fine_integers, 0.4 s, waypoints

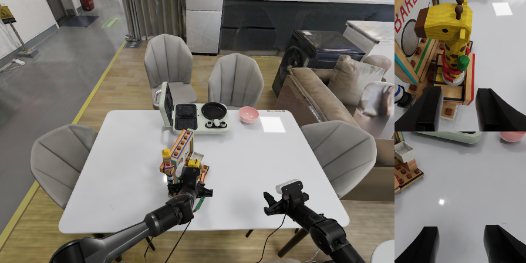R 234 -221 226, 79 22 -58, 30 -95 5, 39. L 290 67 205, 72 -17 -68, -19 -98 4, 29. Camera -74 79 875, 69 -4 -73, -3 -100 2
23434,-22114,22576,-26711,-4442,-13990,3898,28955,6691,20472,27656,-2456,12095,2854

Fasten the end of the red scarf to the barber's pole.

23879,-21784,22056,-26645,-3941,-13494,3930,29538,6075,21472,28427,-1069,12646,2789
